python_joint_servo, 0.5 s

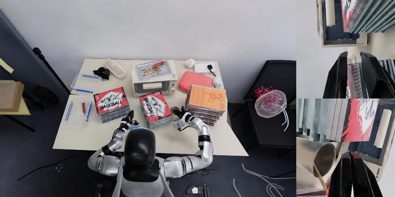R joints -33 -63 9 16 -23 -46 31, 347 -175 126, 62 64 -46, 32 32 89, 0. L joints -21 42 -32 -37 58 33 -22, 327 79 130, 91 -35 -21, -21 4 -98, 17. Camera -113 -44 1037, 51 3 -86, 4 -100 -2
right.servo_j([-0.575, -1.103, 0.162, 0.285, -0.394, -0.808, 0.546])
right.gripper.move(0.000)
left.servo_j([-0.375, 0.726, -0.566, -0.654, 1.005, 0.582, -0.375])
left.gripper.move(0.017)

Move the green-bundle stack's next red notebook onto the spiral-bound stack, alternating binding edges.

left.servo_j([-0.331, 0.660, -0.691, -0.554, 1.072, 0.447, -0.100])
left.gripper.move(0.018)
